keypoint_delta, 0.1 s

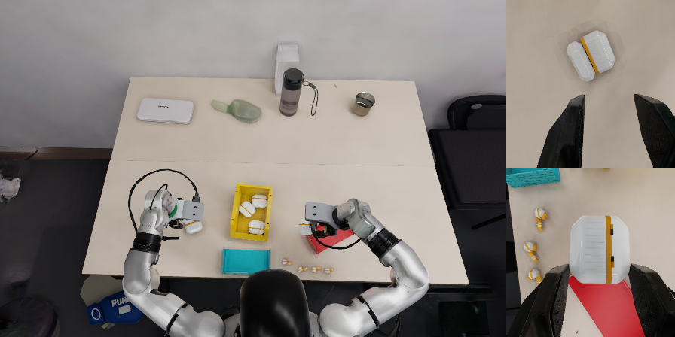R 173 881 226, -47 88 -2, 13 9 99, 43. L -218 883 248, 13 99 -1, -8 0 -100, 37. Camera 998, 0 90 43, 100 1 0

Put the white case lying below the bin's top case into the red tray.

R560529494476483512466479485 L500500500499500495500500504
